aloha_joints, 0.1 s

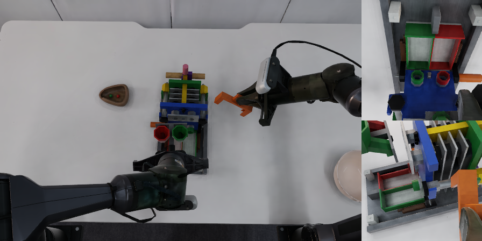R joints -3 96 -56 59 59 -109, 332 -158 198, 16 76 -63, 95 -28 -9, 9. L joints -74 99 -59 36 53 83, 191 21 159, 47 0 -88, -2 100 -1, 17. Camera -1 1 858, 38 0 -92, -1 -100 0
[-1.291, 1.723, -1.038, 0.630, 0.928, 1.451, 0.17, -0.045, 1.681, -0.982, 1.038, 1.035, -1.911, 0.09]

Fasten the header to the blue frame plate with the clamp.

[-1.299, 1.751, -1.108, 0.591, 0.959, 1.532, 0.00, -0.045, 1.681, -0.982, 1.038, 1.035, -1.911, 0.00]
